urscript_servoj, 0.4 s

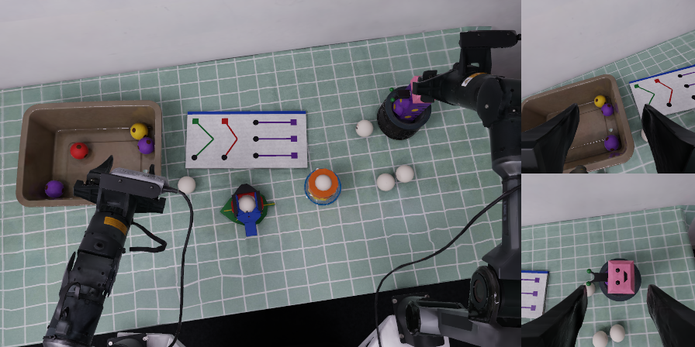R joints -11 93 -87 5 58 -7, 418 -364 258, 50 -3 -87, -10 -100 -2, 55. L joints -17 65 -44 15 19 -6, 338 207 256, 81 -15 -56, -32 -92 -21, 65. Camera 123 6 1002, 22 -3 -97, -14 -99 0
servoj([-0.1863, 1.6194, -1.5215, 0.0814, 1.0104, -0.1199]) # right
rq_move(115) # right
servoj([-0.2958, 1.1289, -0.7742, 0.2661, 0.3253, -0.0980]) # left
rq_move(91) # left

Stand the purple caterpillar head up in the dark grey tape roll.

servoj([-0.1882, 1.6079, -1.5292, 0.0652, 1.0216, -0.0994]) # right
rq_move(113) # right
servoj([-0.2952, 0.9933, -0.7322, 0.0881, 0.5620, -0.0271]) # left
rq_move(89) # left
